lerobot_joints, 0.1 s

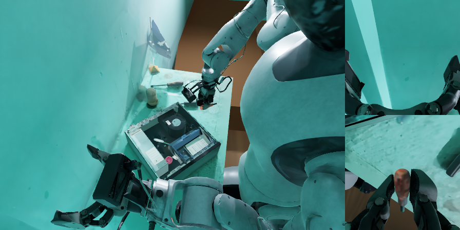R joints -41 11 7 -132 -12 5 42, 193 -314 84, 8 24 -97, 50 -85 -17, 22. L joints 85 -90 -90 -141 87 -1 -37, 466 227 479, 98 -5 17, -6 -100 0, 121. Camera 266 355 857, 7 -61 -79, -99 -11 0
{"right_j1.pos": -41.4, "right_j2.pos": 10.9, "right_j3.pos": 6.8, "right_j4.pos": -132.3, "right_j5.pos": -12.0, "right_j6.pos": 4.6, "right_j7.pos": 41.8, "right_grip.pos": 18, "left_j1.pos": 84.8, "left_j2.pos": -90.1, "left_j3.pos": -89.6, "left_j4.pos": -140.9, "left_j5.pos": 87.4, "left_j6.pos": -1.3, "left_j7.pos": -36.7, "left_grip.pos": 100}

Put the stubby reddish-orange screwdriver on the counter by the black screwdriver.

{"right_j1.pos": -43.1, "right_j2.pos": 9.9, "right_j3.pos": 4.6, "right_j4.pos": -129.1, "right_j5.pos": -13.5, "right_j6.pos": 4.0, "right_j7.pos": 39.0, "right_grip.pos": 0, "left_j1.pos": 84.8, "left_j2.pos": -90.1, "left_j3.pos": -89.6, "left_j4.pos": -140.9, "left_j5.pos": 87.4, "left_j6.pos": -1.3, "left_j7.pos": -36.7, "left_grip.pos": 100}
